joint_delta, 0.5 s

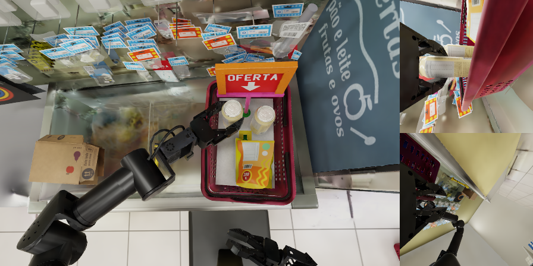R joints 15 -47 66 -92 111 34 -46, 110 -10 117, 38 92 11, -57 14 81, 34. L joints -41 43 -60 -108 -129 -18 0, 517 -40 251, 56 -77 -30, 81 59 1, 64. Camera 296 -6 882, 24 12 -96, -1 -99 -13

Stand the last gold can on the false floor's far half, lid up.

R500500500500500500500501 L524474480565464548521459
